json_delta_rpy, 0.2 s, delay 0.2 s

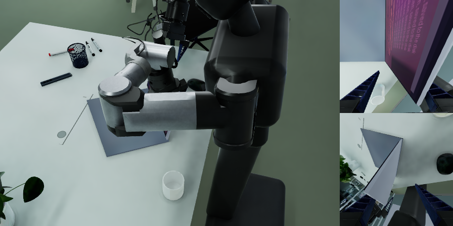R 294 -263 220, 10 54 -84, -67 -58 -46, 98. L 229 -42 189, -11 -22 -97, -76 -61 23, 99. Camera 24 702 1047, 17 -62 -76, -97 -26 0

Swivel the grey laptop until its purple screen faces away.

{"right": {"position": {"x": -9.1, "y": 6.5, "z": 1.6}, "rotation": {"roll": 1.6, "pitch": -0.1, "yaw": -0.9}, "grip": 0.92}, "left": {"position": {"x": 3.5, "y": 10.4, "z": 1.0}, "rotation": {"roll": 0.2, "pitch": -0.2, "yaw": -2.5}, "grip": 0.92}}
